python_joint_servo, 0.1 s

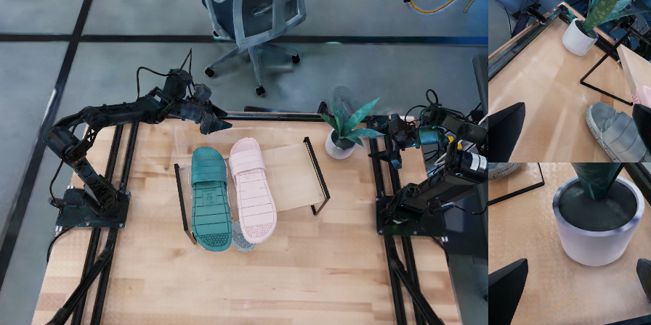R joints -107 87 43 -58 -51 -100, 219 -394 90, 10 78 -61, 98 -20 -9, 79. L joints 52 96 56 6 45 -9, 253 88 169, 0 -91 -41, -83 -23 51, 79. Camera -298 13 1031, 42 1 -91, 3 -100 0
right.servo_j([-1.867, 1.527, 0.754, -1.020, -0.887, -1.741])
right.gripper.move(0.079)
left.servo_j([0.906, 1.675, 0.974, 0.106, 0.777, -0.151])
left.gripper.move(0.079)

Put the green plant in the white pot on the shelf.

right.servo_j([-1.861, 1.613, 0.787, -1.008, -0.910, -1.818])
right.gripper.move(0.080)
left.servo_j([0.912, 1.772, 1.040, 0.126, 0.813, -0.084])
left.gripper.move(0.080)
